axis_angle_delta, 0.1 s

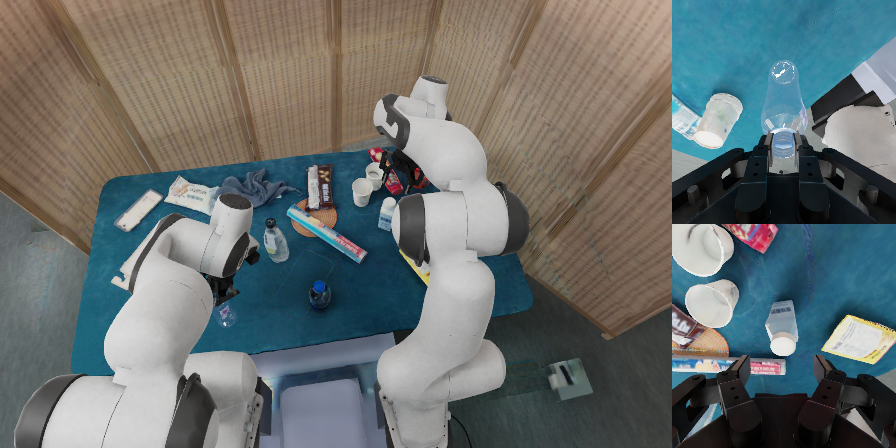R 557 -251 202, -28 20 -94, -57 -82 0, 65. L 235 265 184, -31 33 -89, -71 -70 -1, 19. Camera -142 -26 1190, 50 -3 -87, -5 -100 1

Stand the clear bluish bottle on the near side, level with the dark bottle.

right position: 0.0 0.0 0.0; rotation: 0.04 -0.92 0.38 0.1; gripper: 6.5
left position: 0.4 -1.1 0.3; rotation: -0.85 -0.52 0.09 2.3; gripper: 0.0
